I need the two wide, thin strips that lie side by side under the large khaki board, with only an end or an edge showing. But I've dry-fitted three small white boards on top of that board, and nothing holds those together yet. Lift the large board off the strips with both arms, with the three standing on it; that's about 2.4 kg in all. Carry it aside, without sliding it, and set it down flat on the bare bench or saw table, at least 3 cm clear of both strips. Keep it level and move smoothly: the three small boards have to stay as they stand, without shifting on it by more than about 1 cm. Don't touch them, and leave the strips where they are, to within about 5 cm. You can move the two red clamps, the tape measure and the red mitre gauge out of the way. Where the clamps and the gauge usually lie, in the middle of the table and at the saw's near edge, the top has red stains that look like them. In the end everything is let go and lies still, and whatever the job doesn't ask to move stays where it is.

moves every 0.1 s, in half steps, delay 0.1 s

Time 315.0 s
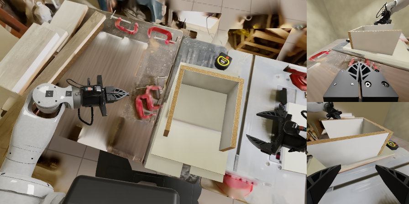C571 R587673291432557546555500583090e606601194 L476671322590538522519511402000e395651232

R497510505500494502500 L525510505500508502500
R497512505500492500500 L527510505500508500500
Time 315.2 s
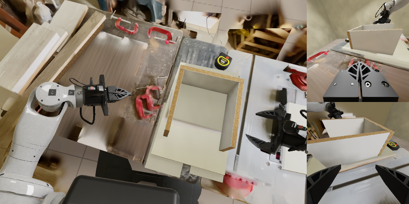C571 R587673291430556545554500584090e607601196 L478673322590539520516511402000e395651234

R497514505498492500500 L528510507502508500500
R497514505498492500500 L529512505500508502500
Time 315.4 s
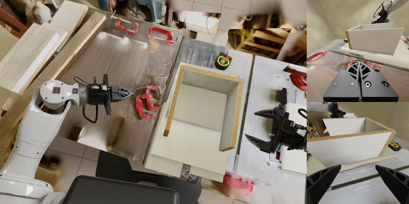C571 R587674292429556542551500586090e608600200 L482674323591539517513511402000e397652237

R496516503500494500500 L529512505500508502500
R496516503500494500500 L527510505500508502500
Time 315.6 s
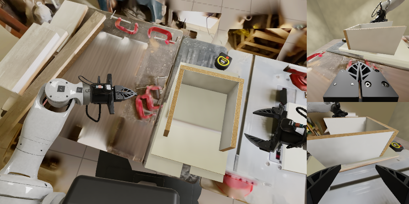C571 R586676292428556541549499587090e609599202 L485675323591540514510511401000e398653239

R496514503498494500500 L527510505500510500500
R498510502 L521506504500506500500
